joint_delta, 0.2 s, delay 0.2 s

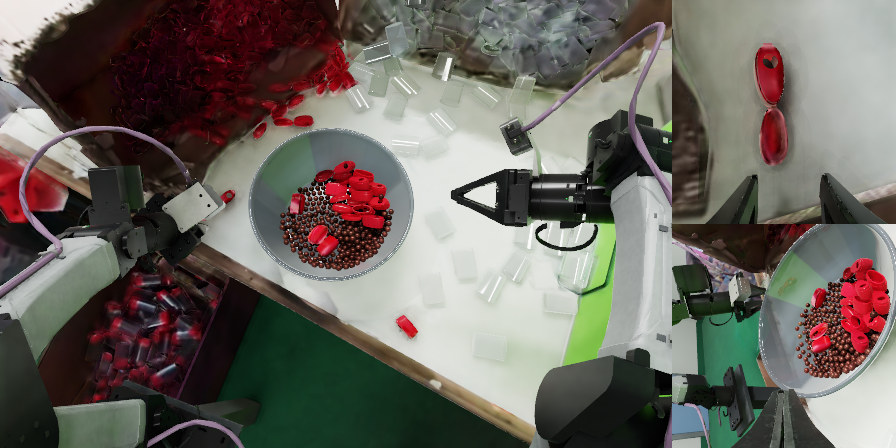R joints 0 132 128 -93 -63 -38, 427 -77 226, -7 89 -45, 52 -35 -78, 0. L joints 25 90 40 -13 17 55, 320 326 44, 51 -7 -85, -49 -84 -22, 32. Camera 153 1 752, 32 12 -94, 33 -94 -1

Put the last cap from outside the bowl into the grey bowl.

L486549513556486475501
